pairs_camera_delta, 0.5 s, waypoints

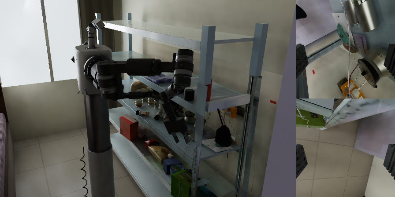R 197 245 1509, 40 90 15, 57 -12 -82, 80. L 242 123 1919, 63 63 -46, 2 58 82, 80. Camera 904, 0 -94 -34

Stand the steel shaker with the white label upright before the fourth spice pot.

R: position x=-19 y=+32 z=+61 rotation rx=+0.1 ry=-11.5 rz=-8.1
